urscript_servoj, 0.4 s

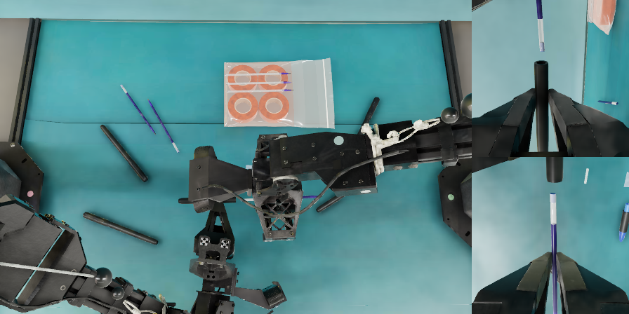R joints 3 14 5 0 71 -1, -19 -51 113, 1 -1 -100, 100 5 1, 2. L joints -30 46 -1 74 106 -45, -29 33 103, 99 -12 1, 1 3 -100, 8. Camera -167 7 801, 30 0 -95, 1 -100 0
servoj([0.0555, 0.2516, 0.0900, 0.0083, 1.2363, -0.0179]) # right
rq_move(246) # right
servoj([-0.5154, 0.8025, -0.0241, 1.2907, 1.8494, -0.7819]) # left
rq_move(220) # left

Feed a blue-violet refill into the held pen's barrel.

servoj([0.0540, 0.2638, 0.0689, 0.0066, 1.2427, -0.0231]) # right
rq_move(255) # right
rq_move(255) # left
